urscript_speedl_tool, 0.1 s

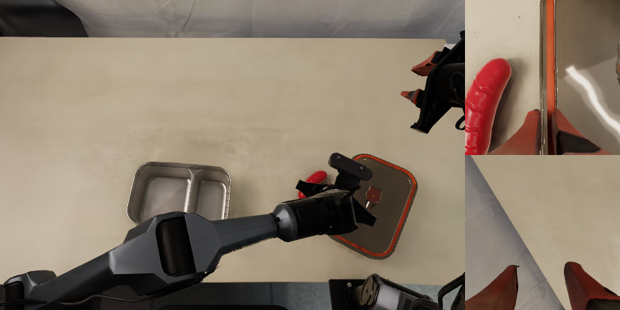R 325 459 370, -12 78 62, -41 53 -74, 39. L 228 691 238, 29 86 41, 86 -5 -50, 9. Camera 738, 0 90 45, 100 0 0

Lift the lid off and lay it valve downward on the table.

speedl(in_tool([0.000, 0.000, 0.000, 0.00, 0.00, 0.00]), a=5) # right
rq_move(156) # right
speedl(in_tool([-0.011, -0.001, 0.029, 0.02, -0.03, -0.03]), a=5) # left
rq_move(255) # left
